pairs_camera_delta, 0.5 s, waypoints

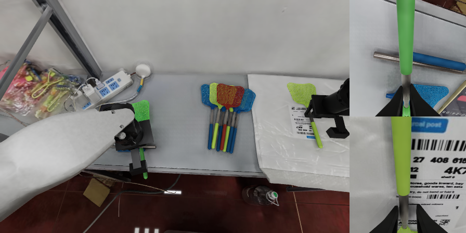R 493 -8 605, 4 31 95, -100 -5 6, 21. L -115 76 540, -1 30 95, -97 22 -8, 8. Base. Head 0 58. Camera 572, -2 -44 -90

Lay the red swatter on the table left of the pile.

R: position x=-37 y=-9 z=-37 rotation rx=-0.5 ry=+1.6 rz=+1.3 grip=+1 | L: position x=+0 y=+0 z=+0 rotation rx=+0.0 ry=-0.1 rz=+0.0 grip=-8 | base forward=+0 left=+0 turn_left=-0.1
